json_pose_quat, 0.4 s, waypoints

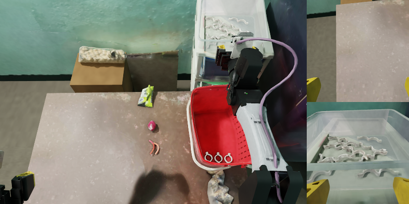R 668 -294 275, 96 -16 -23, -13 -98 13, 72. L 250 350 284, 66 -5 -75, -7 -100 1, 94. Camera 153 -1 864, 46 -2 -89, -1 -100 1
{"right": {"position": [0.668, -0.294, 0.275], "rotation": [0.091, 0.784, -0.012, 0.614], "gripper": 0.072}, "left": {"position": [0.250, 0.350, 0.284], "rotation": [0.015, 0.935, -0.031, 0.354], "gripper": 0.094}}

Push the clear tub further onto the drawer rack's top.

{"right": {"position": [0.638, -0.293, 0.285], "rotation": [0.086, 0.795, -0.012, 0.601]}, "left": {"position": [0.249, 0.350, 0.285], "rotation": [0.013, 0.935, -0.032, 0.353]}}
